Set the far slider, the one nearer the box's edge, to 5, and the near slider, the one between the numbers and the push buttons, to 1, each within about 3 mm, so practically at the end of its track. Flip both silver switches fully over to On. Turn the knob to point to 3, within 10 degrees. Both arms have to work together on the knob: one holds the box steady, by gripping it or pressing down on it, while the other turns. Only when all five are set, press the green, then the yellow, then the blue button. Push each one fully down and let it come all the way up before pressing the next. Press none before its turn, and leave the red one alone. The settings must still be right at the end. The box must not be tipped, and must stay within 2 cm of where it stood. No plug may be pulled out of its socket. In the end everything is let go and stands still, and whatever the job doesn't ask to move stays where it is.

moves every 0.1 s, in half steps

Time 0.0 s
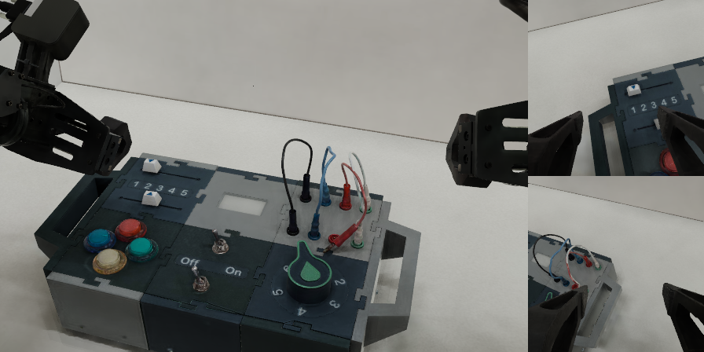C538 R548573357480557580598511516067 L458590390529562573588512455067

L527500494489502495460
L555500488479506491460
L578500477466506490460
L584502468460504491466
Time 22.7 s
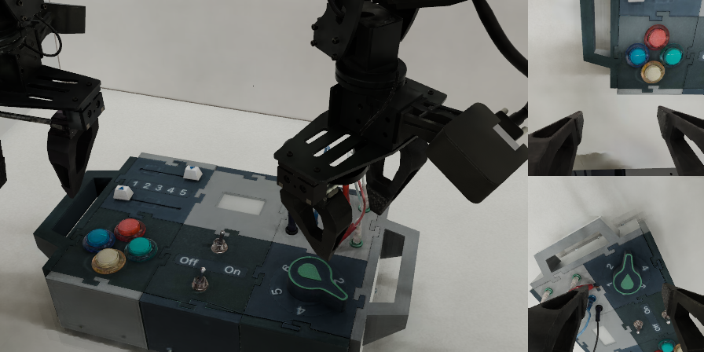C538 R518585350503600503431504427066 L449588365501600502596500473066

L494500503
L496500503
L494500501
L494500503
L496500503
hold
L496500503
L494500501
L494500503
L496500501
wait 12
done
